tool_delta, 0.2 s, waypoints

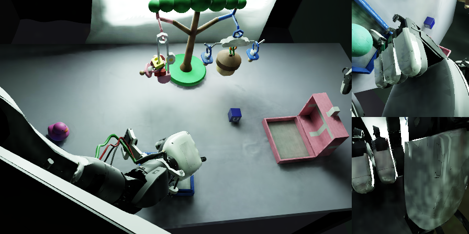R 475 519 431, -55 83 -9, 16 0 -99, 34, tips 14 102 79, 14 41 83, 21 74 13, 39 72 5, 56 71 -7. L 48 673 297, 0 100 1, 76 -1 65, 32, tips 25 -98 79, 27 -40 81, 20 -73 15, 36 -72 4, 53 -71 -8. Camera 702, 9 83 55, 99 -11 0

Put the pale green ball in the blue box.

R500500500500500500497t500500500i500501500 L500500500500500500520
